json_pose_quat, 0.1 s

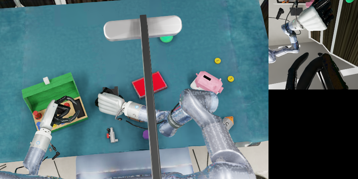R 400 84 39, 51 -1 -86, 4 100 0, 73, tips -13 83 133, -24 142 146, -25 78 85, -39 80 71, -56 81 63. L 323 200 174, 20 -96 18, 98 20 0, 21, tips 30 94 118, 54 117 139, 40 78 77, 54 79 64, 69 81 54. Camera -60 29 1331, 35 -3 -94, -9 -100 0
{"right": {"position": [0.400, 0.084, 0.039], "rotation": [0.262, 0.018, 0.965, -0.003], "gripper": 0.073, "thumb": [-0.013, 0.083, 0.133], "index": [-0.024, 0.142, 0.146], "middle": [-0.025, 0.078, 0.085], "ring": [-0.039, 0.080, 0.071], "little": [-0.056, 0.081, 0.063]}, "left": {"position": [0.323, 0.200, 0.174], "rotation": [0.595, 0.405, 0.497, -0.484], "gripper": 0.021, "thumb": [0.030, 0.094, 0.118], "index": [0.054, 0.117, 0.139], "middle": [0.040, 0.078, 0.077], "ring": [0.054, 0.079, 0.064], "little": [0.069, 0.081, 0.054]}}

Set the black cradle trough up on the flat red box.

{"right": {"position": [0.404, 0.083, 0.034], "rotation": [0.261, 0.018, 0.965, -0.004], "gripper": 0.081, "thumb": [-0.013, 0.084, 0.132], "index": [-0.024, 0.142, 0.147]}, "left": {"gripper": 0.028, "index": [0.054, 0.116, 0.139]}}
